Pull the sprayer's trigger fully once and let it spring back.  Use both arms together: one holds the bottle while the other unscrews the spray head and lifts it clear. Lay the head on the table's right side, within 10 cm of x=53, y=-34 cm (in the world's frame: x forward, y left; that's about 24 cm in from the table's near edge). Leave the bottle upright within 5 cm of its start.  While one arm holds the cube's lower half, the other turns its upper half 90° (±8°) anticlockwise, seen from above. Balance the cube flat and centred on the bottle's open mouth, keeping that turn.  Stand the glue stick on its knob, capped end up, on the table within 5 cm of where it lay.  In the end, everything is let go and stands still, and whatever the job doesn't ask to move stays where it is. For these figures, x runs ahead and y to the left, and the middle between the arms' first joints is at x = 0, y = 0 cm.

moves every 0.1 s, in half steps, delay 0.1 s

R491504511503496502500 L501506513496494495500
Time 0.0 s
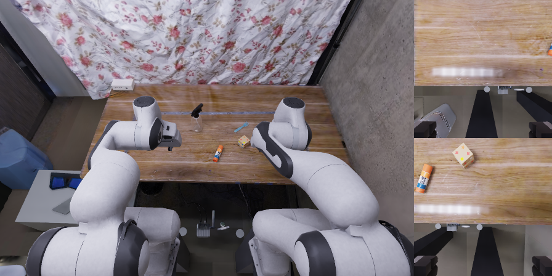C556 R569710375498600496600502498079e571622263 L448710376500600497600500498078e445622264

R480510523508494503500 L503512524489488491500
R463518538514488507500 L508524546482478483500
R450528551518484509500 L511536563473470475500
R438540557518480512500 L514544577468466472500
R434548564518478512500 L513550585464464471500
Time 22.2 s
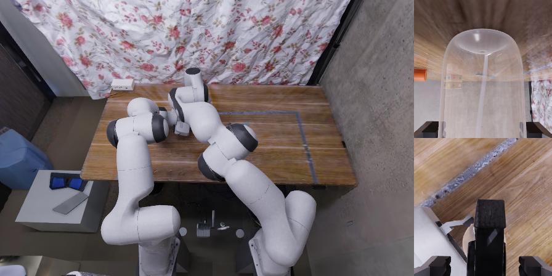C556 R484744457501600499579499439057e516662345 L486762456599516499501500600062e437668372

hold
hold
hold
hold
R500502500502504501485
R499502497502506501485
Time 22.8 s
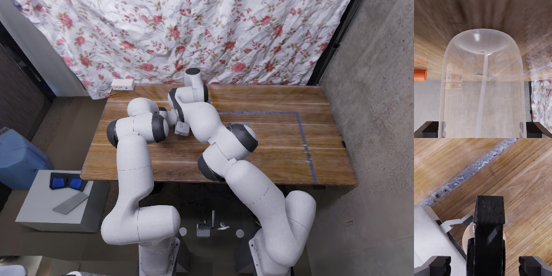C556 R484744456500600499579499439053e516662345 L486762456599516499501500600062e437668372

R499502497502506501474
R498502496500504500488
R498500499500502500491
R498500499500502500493
R498500499499502502493
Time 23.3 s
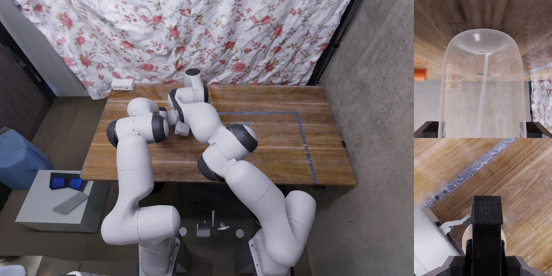C556 R484744456500600500578500437030e516661345 L486762456599516499501500600062e437668372

R498500499499502502493
R498500499499462502490
R498500499499420502490
R498500499499388502490
R499500497498374503490
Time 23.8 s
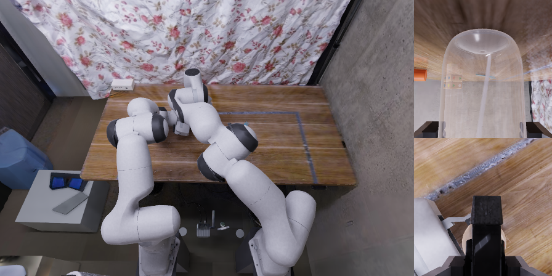C556 R484744456501600501589499455030e517661345 L486762456599516499501500600062e437668372

R501500498496368502490
R501500498496366502490
R501500498496366502490
R501500498496366502490
R501500498496366502490
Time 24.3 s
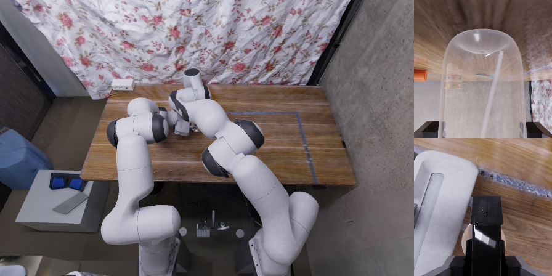C556 R484744456502600501596498529030e521658347 L486762456599516499501500600062e437668372

R504500498496366502490
R504502498496366502490
R504506498496366502490
R506502499496406502490
R506496499496448502490
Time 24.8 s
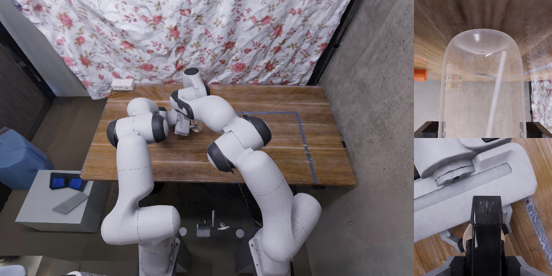C556 R483743456502600501539499592030e526655349 L486762456599516499501500600062e437668372

R504482498498476503490
R505470496498488503490
R505460496496492502490
R506454494496494502490
R509468494496496499490 L504500501
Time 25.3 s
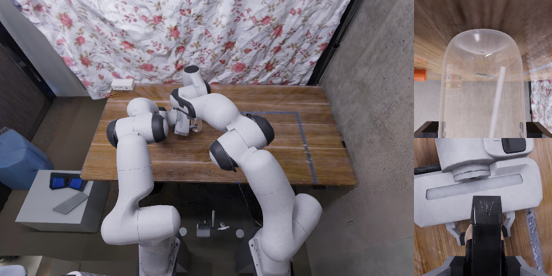C556 R483739456500600501519499598030e528653349 L486762456599516499501500600062e437668372

R513482499
R518496502
R518504502
R517506504
R517504504
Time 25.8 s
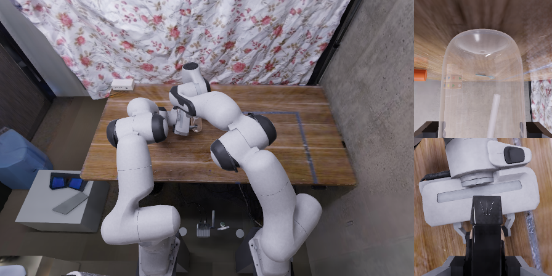C556 R482735455500600501518499598030e529651348 L486762456599516499501500600062e437668372

R516502506
R512502508
R507502507
R502500504
R496500502
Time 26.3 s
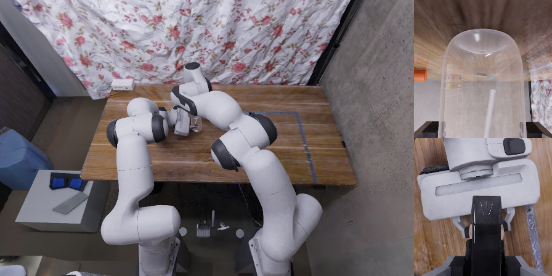C556 R484735455501600499517500598030e529651349 L486762456599516499501500600062e437668372

R494500501
R494500501
R496500502
R498500503
R498500503
R498500503
R498500503
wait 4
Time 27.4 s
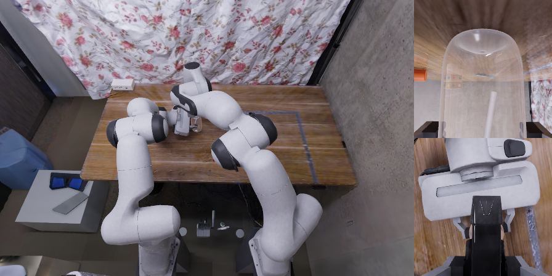C556 R484735455501600499517500599030e529651349 L486762456599516499501500600062e437668372

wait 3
R501478498500508500490
R504454493500516500490
R508424488502526501490
R511402483502534501490
R513396477500536500490
R512392474500540500490
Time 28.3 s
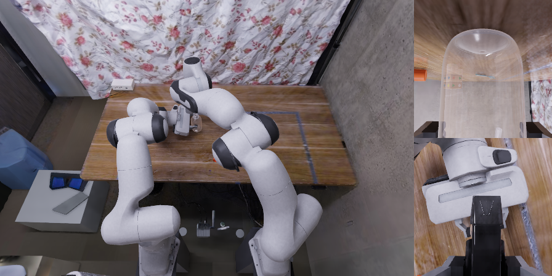C556 R484727455500600499527501596030e530649348 L486762456599516499501500600062e437668372

R510394473501544498490
R508414477501538498490
R514420476497542498490
R520422473494546498490
R545448472485548497490 L503500499498500499517
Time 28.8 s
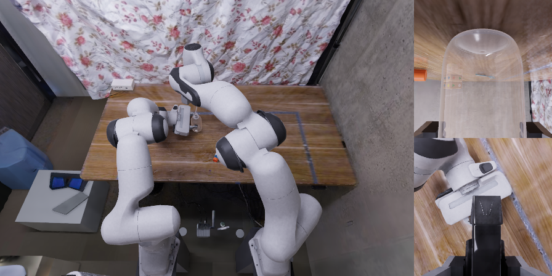C556 R485710453499600498549502587030e533643344 L486762456599516499501500600062e437668372

R564470468477546499490 L503500499498500499517
R578494465469544503490 L503500499498500499512
R583508466465544506490 L503492502
R584512467463546509490 L485478504
R581514465463546509490 L468470505
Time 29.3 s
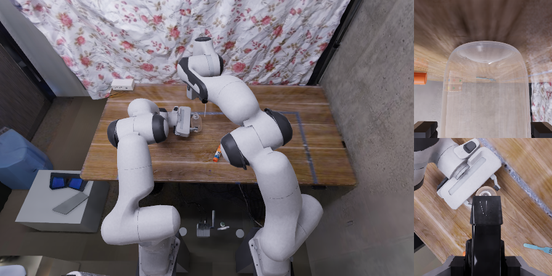C556 R496706449501599485568511572030e537642345 L486764456599516499501501600076e437669372

R576518464463546509490 L448466502
R575526463464546507490 L433462496
R572534464464546507490 L426452489500504500500
R572542464464546507490 L427446483501506503500
R574546465464544507490 L446438473505510511500
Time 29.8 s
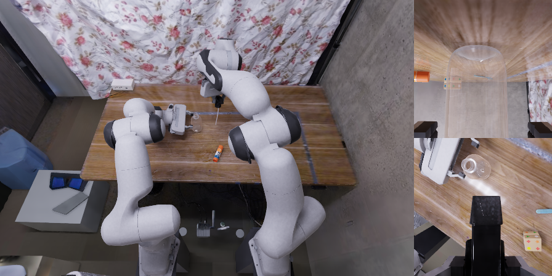C556 R515710444491592461585528545030e544642350 L478761457599517500501499600076e434668372

R574546465462544506490 L466434465507512519500
R548532474474534507490 L484444466504510515500
R547532473474536507490 L497444455507512519500
R548532472472538506490 L501446448508512524500
R534524474476530503490 L500458452506510521500
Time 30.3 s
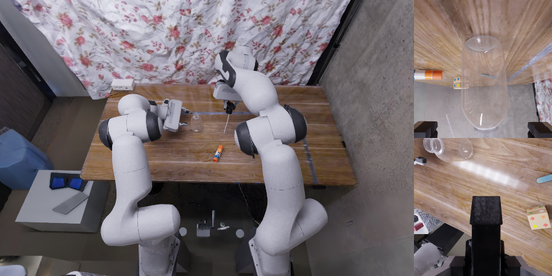C556 R529717440479582447591536520030e550644354 L472753455596526494508495600076e433661369

R545528475475534505490 L500454450509510523500
R551532474470538506490 L498450446512512525500
R537526477477532506490 L496460452510508521500
R547530476474534507490 L495454449513510523500
R553534475471538505490 L497452443515512524500
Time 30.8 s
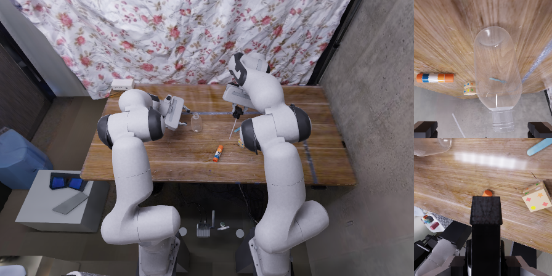C556 R539722436468573439592539498030e554647358 L473747451591540488516492598076e437652364

R536524478476530503490 L495462449513510520500
R546528478473534504490 L504460447514512522500
R552532477471538505490 L510464445515514524500
R535524480478532504490 L506472451512512518500
R546528478475534505490 L519474450513512520500
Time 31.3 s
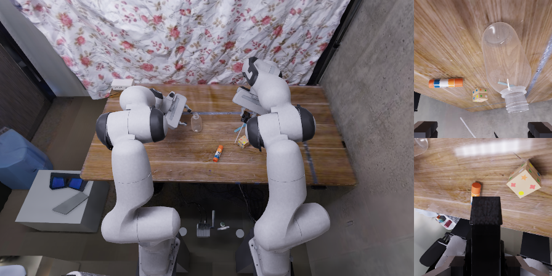C556 R550728433457562434590537476030e560650361 L475742446583553485525488596076e442644358

R552530477471538505490 L527478448515514524500
R535522480476530503490 L521484454513512520500
R544528481473534504490 L535486454513512520500
R549532480471538505490 L545490453513514523500
R535524483476532503490 L533492457511510519500
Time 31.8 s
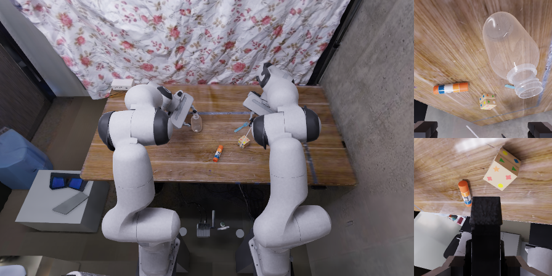C556 R560733430446552434584534459030e566654364 L481740443575564483533485593076e446638353

R545528482474534502490 L548496457510512521500
R551530481472536503490 L556500458511512524500
R537522484476530503490 L544500462508508520500
R544526484473534504490 L554500462507508522500
R550530483469538503490 L561502459508510524500
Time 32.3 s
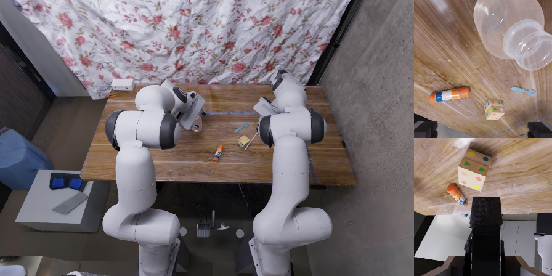C556 R570739427435541436575527440030e573659367 L492741440564575483544483588076e453636350

R538524487474532502490 L543498464507508519500
R546528485473534501490 L553498463507508522500
R550530485470536502490 L557502461511510524500
R538522489476530501490 L540500464508508520500
R547526488473534504490 L552500462509508523500
